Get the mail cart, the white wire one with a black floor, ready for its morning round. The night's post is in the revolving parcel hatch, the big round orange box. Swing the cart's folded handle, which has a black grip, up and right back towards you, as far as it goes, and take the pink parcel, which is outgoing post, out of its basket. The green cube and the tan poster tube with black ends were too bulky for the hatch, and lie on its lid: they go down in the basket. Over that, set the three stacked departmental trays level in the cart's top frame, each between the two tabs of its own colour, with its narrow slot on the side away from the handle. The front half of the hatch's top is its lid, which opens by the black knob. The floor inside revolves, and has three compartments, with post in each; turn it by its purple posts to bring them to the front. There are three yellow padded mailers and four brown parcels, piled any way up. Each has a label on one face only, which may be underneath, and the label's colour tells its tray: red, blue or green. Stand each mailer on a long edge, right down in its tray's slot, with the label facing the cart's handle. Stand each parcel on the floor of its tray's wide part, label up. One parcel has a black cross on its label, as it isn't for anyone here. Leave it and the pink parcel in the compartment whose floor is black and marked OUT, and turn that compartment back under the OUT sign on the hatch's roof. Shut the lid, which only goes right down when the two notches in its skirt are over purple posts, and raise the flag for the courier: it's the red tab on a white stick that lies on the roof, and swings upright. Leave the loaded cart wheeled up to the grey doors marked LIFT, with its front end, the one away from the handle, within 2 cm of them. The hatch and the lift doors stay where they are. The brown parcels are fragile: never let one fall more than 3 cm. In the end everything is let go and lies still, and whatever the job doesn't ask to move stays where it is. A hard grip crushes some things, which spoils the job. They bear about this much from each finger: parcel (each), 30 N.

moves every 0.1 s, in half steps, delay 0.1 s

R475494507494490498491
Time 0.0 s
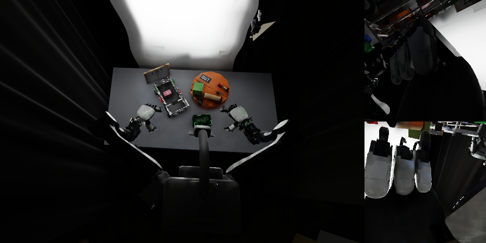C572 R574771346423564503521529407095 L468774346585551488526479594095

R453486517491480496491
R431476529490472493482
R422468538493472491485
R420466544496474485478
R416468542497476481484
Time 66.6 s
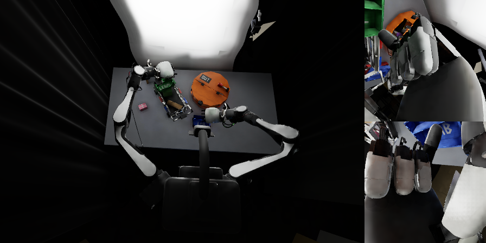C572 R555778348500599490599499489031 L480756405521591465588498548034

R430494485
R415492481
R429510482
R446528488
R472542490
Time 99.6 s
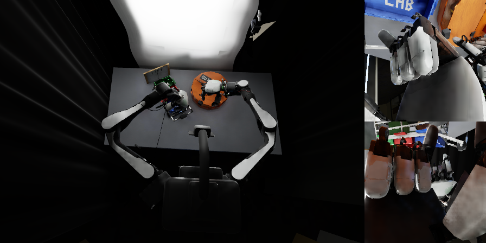C572 R548764373464573442584499446053 L492753354474576441579552532034

R503500503
R503500503
R503500503
hold
hold
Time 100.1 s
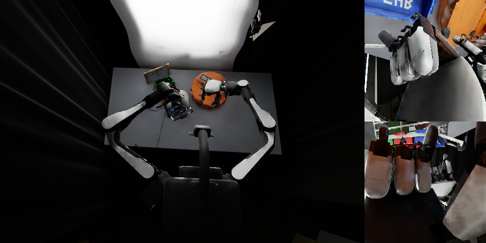C572 R548764373464573442584499446053 L492753354474576441579552532034

hold
R481498503
R460496507
R444498509
R432498506
R447520501
R466540498
R484546497
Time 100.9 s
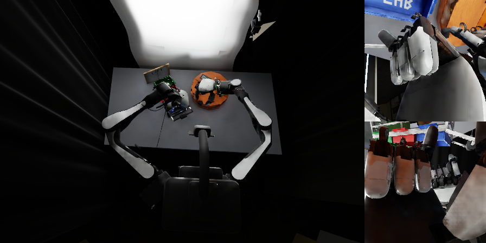C572 R538765375463573443584500446053 L492753354474576441579552532034

R496542498
R498522499
R498508499
R496502498500500500460
R496500498500500500460
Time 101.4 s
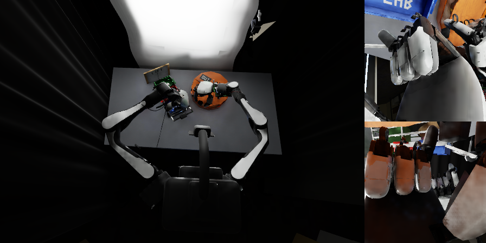C572 R537772375463573443584499446049 L492753354474576441579552532034

R498500499500500500467
R498500499500500500485
R498500499500500500485
R498500499500500500485
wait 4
R501476503
R504454506
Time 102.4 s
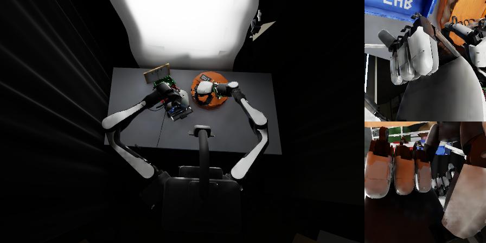C572 R537772375464574443584499446029 L492753354474576441579552532034

R511432516
R512420523504502502490
R519420532507502499490
R523422538511502496490
R528428547517502492490
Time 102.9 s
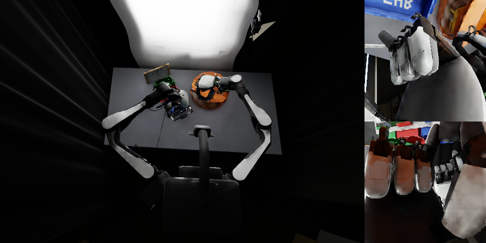C572 R540758379466576444584498446029 L492753354474576441579552532034

R531434550522502490490
R535442556527502488490
R537446560530500487490
R541454566531502483490
R544462569535504480490
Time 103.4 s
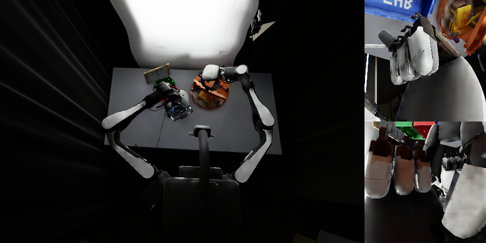C572 R547744389476588458585498447029 L492753354474576441579552532034

R545474572537504479490
R547482573538504477490
R548494575542504474490
R546504574545504471490
R544516569537506475490
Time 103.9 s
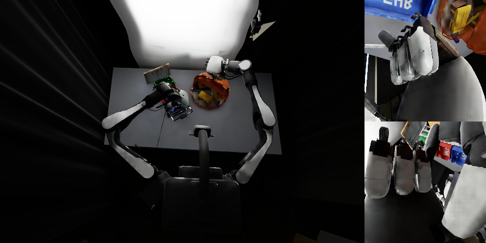C572 R557739406494599491585500447029 L492753354474576441579552532034

R540522559528504481490
R537532555518504488490
R535538554512504492490
R527536544504504495490
R521534533
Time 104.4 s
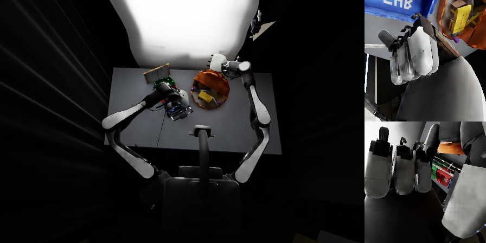C572 R567744420508599512585500447029 L492753354474576441579552532034

R509522519
R503512508
R502508505
R500508504
R500508504
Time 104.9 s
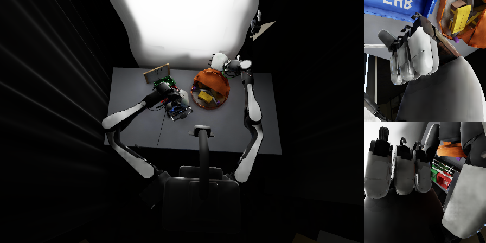C572 R569747423507599511584500446029 L492753354474576441579552532034

R500508504
R500508504
R500508504
R500508504
R500508504503502497534
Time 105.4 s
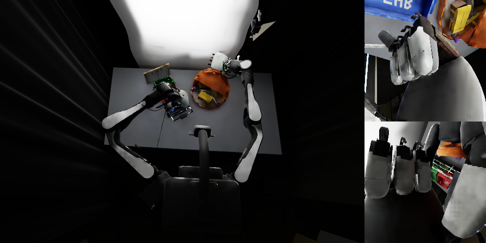C572 R569747423507599511584500446029 L492753354474576441579552532034

R500508504503502497534
R503508503502502496525
R503500499500500500516
R501496498500500500510
R503496499500500500507
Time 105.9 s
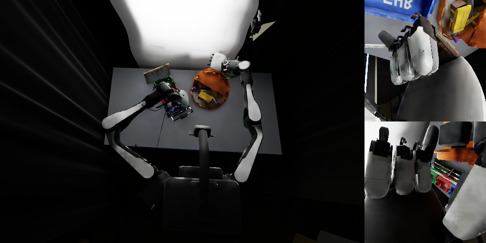C572 R568748424509599512584499445050 L492753354474576441579552532034

R503498499500500500506
R504498502500500500505
R504498502500502500505
R502498501500502500505
R500498500500500500505
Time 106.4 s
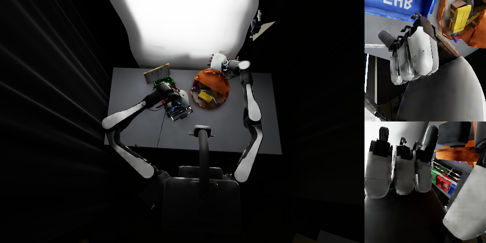C572 R568748424509599512584499446052 L492753354474576441579552532034

R498500499500500500505
hold
hold
hold
hold
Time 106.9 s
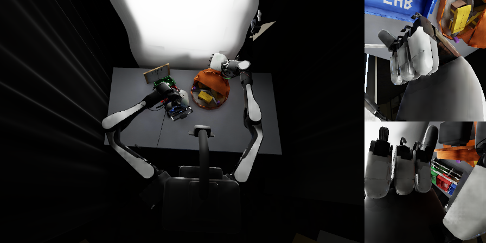C572 R568748424509599512584499446053 L492753354474576441579552532034

R500476500
R500448500
R497430501503506508500
R496426498506512516500
R495460482504524526507
R493492466501532533507
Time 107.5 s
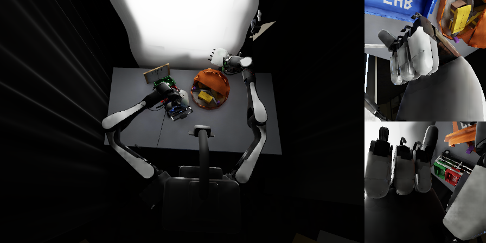C572 R567736423502599512579505439053 L492753354474576441579552532034

R492520449495540537509
R490534437489546541508
R487536435488550543510
R487536435487554545509
R487542435485554544508
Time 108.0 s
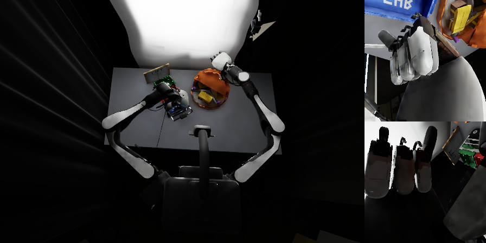C572 R561740411470595510545524414060 L492753354474576441579552532034

R485546435484554543507
R484554436488554543506
R486560437489554536505
R480574430484556537500
R470584424483558539500
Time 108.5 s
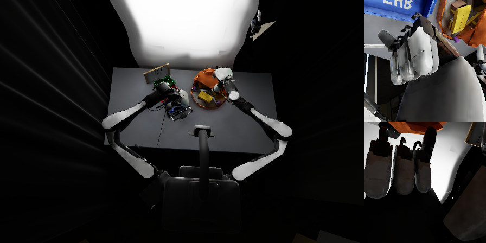C572 R557752397441578521488518402063 L492753354474576441579552532033

R468588423485554530500
R466586427486550527500
R465576454492536518500
R473568482494522508500
R482540497497508503500
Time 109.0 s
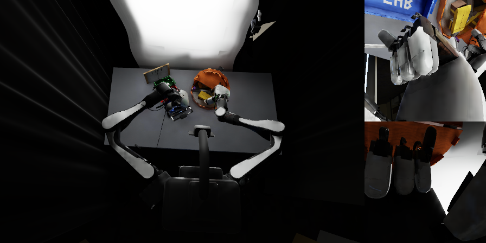C572 R551769384436565541447501415063 L492753354474576441579552532033

R491518501
R498506499
hold
hold
hold
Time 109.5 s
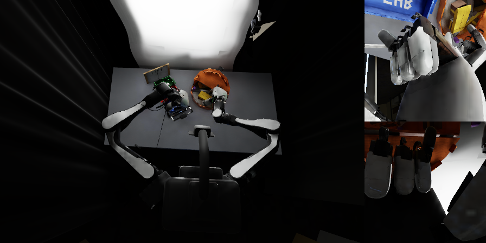C572 R550773384436564542445500416063 L492753354474576441579552532033

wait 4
R494498513
R489498526
R484502532
R479506533
R484524517499500502500
R488534508
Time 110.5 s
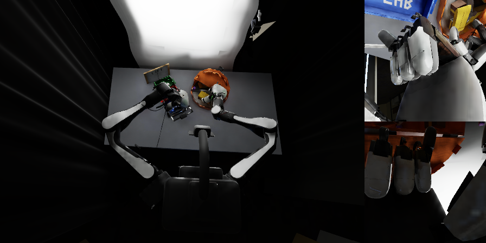C572 R549774390437564543444500417063 L492753354474576441579552532033

R494536499
R494532498
R496518498
R496508498
R496502498500500500461
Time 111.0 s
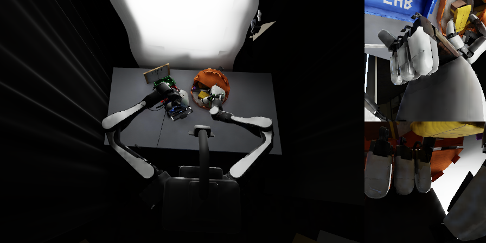C572 R548780390437564543443500418063 L492753354474576441579552532033

R496500500500500500461
R496500500500498500474
R496500498500498500486
R498500499500500500486
R500500500500500500486
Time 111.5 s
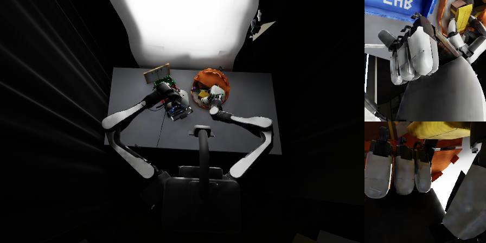C572 R548780390437564543444500417044 L492753354474576441579552532033

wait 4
R500482500 L507478509497502492500
R498462499 L514456519496502485500
R483442488491506526490 L527422538494502473500
R471428481481512553490 L536400548493504466500
R469428476477514564490 L544394558490504457495
R467432475478514567490 L549398567488506451495
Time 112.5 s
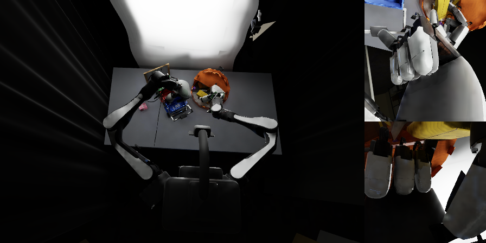C572 R543771386425553540442478421044 L497737362487578439589536528033

R466436472476514566490 L551428568486506451495
R465440470475514568490 L554454567486506451500
R464438472475514568490 L552484555486504457500
R465442470476512566490 L550504546486504461500
R463440471475512568490 L540522517491504476500
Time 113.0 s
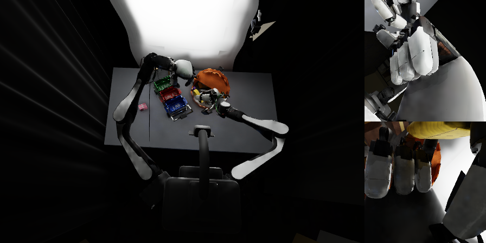C572 R532758379411513543460431439044 L508724379514573433598500521029

R460442467475512568490 L534530491493502491500
R461448468474512565490 L520520485
R463454464476508561490 L508508492
R480474476487504536490
R493492486498498510490
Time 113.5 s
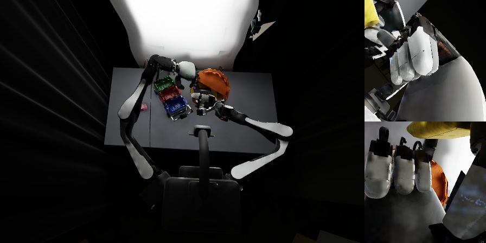C572 R523745373420475554501409459044 L514729378517569430598494518029

hold
R506500502
R506498502
R504498502
hold
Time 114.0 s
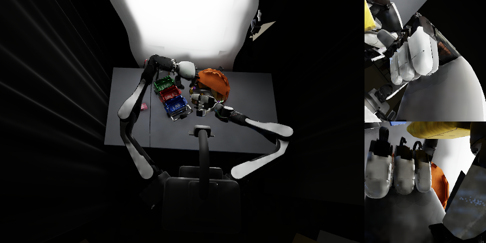C572 R522745371420474554502409459044 L514728378518569430598494519029

hold
hold
L513508510500498500500
L526512520501496498500
L533524514502494501500
L536530502
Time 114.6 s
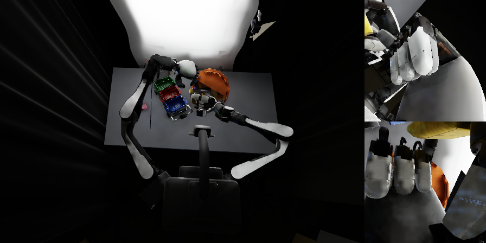C572 R522744371420474554503409459044 L516730381521570432597493522029

L527534483
L520536469
L512530466
L502528475
L501514487
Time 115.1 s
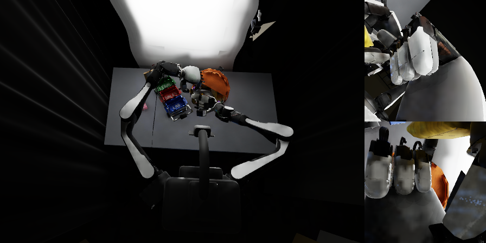C572 R522744371420474554503409459044 L521737377520570432597493522029

L498506495
L500500500500500500473
L500500500500500500473
L501500498500500500486
L501500498500500500487
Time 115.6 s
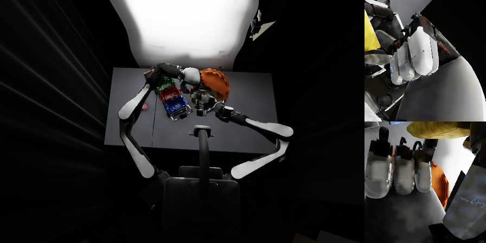C572 R523744372421473555503409459044 L521739376520570432597494522016

L502500501500500500487
L500500500500500500487
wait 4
R500500500500500500519
R500500500500500500519
R500500500500500500512
R500502500498500499509
R500500500498500499507
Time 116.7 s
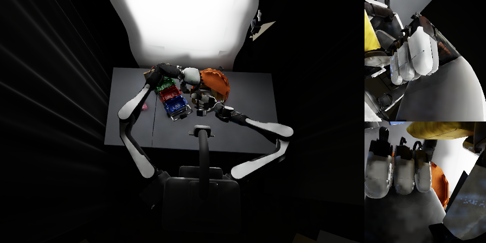C572 R522744371420473554503409459051 L521739376520570432597493522016

R502500501500500500506
R500498500500500500505
R500500500501500498505
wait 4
R522508485
R542514473
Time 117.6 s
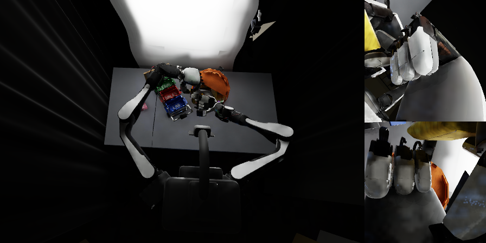C572 R523744371420473554503409459053 L521738376520570432597493522016

R561524459506494487500 L487504499497480492490
R570526454514488478500 L475508498493460486490
R556524465525482463500 L456514496488444482490
R542526474531472448500 L444516498487436484490
R531520485534472447500 L442514497486432483490
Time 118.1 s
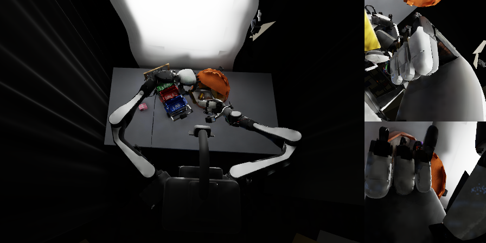C572 R535750363410484541491416447053 L518740375544564437587487548016

R524514489534472452500 L444512498485432485490
R523516488533470449500 L447512497485432485490
R523516488531470448500 L447512497486432487490
R520514489530470450500 L448512495484432487490
R519516486530468452500 L448512495488432488490
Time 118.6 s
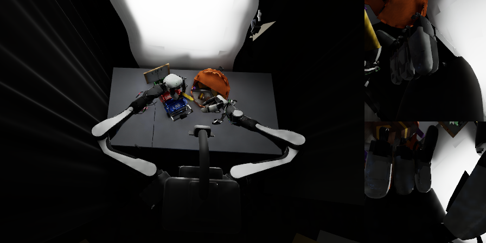C572 R541755359403522513477444420053 L507744374581548466545487589016

R517516486530466450500 L449512493488432488490
R518518484528466449500 L449514493490432489490
R515518485528466449500 L449514493490432487490
R514518482527466448500 L449516493491432490490
R512518481524464449500 L453520493492434492490
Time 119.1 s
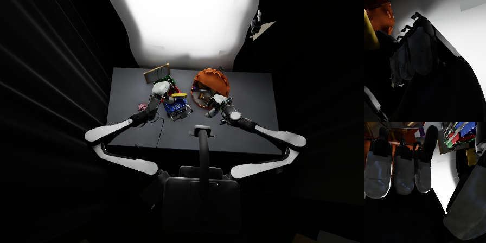C572 R547761356423564497486478403053 L495747373592536514487495599016

R509518480522464449500 L459522493494436493490
R507520479522464449500 L479534493495460496490
R505520478521464450500 L499544493496482498490
R497516481509478474500 L503532497
R490508487501492494500 L504512500
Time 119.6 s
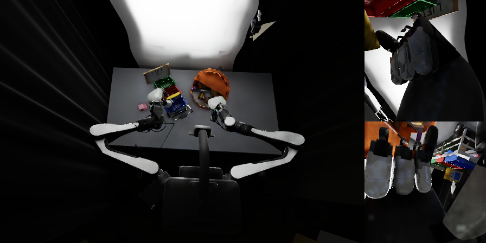C572 R552765353460592496511500401053 L488754371583533545452501588016

R495504496
R497502497 L498498504
R497502497 L498498504
R497502497 L498498504
R497502497
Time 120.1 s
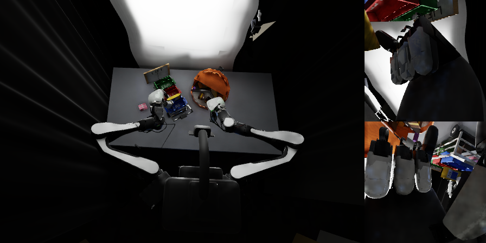C572 R551765352461592495512500401053 L488756371582534545452501588016

hold
hold
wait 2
L502496501497500507490
L501494503493500517490
L505496504494498515490
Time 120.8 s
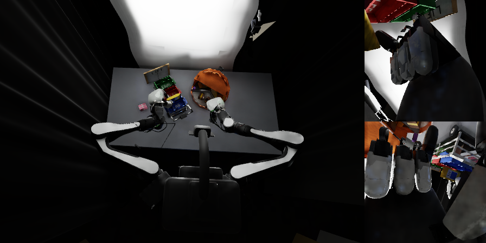C572 R551765352461592495513500401053 L488755371581539544452500588016

L506504502493498510490
L504516500498500499490
L503522499505500489490
L494530498507500490490
L495532496506502492490
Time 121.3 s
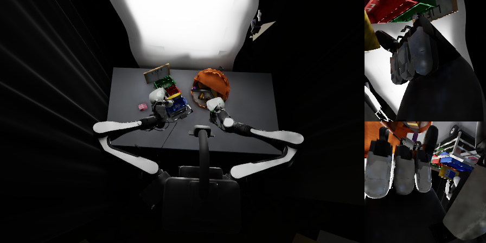C572 R551765352461592495513500401053 L489757373580538546450500587016

L499528497504502495490
L499530497
L499520497
L499508497
hold
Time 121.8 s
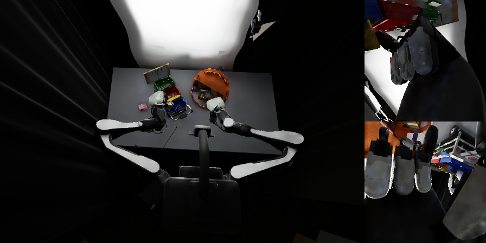C572 R551765352461592495513500401053 L488762372582534546451500587016

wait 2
L501502498501500498528
L500502500501500498528
L498502499500500500520
L499502497499500502513
L500502500500500500508
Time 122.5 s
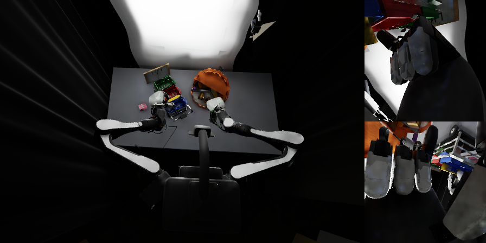C572 R551765352461592495513500401053 L488762372582533546451499587031

L500500500501500498506
L500502500500500500505
hold
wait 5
R502504527498522499500 L500472500
R505508554499544497500 L500442500
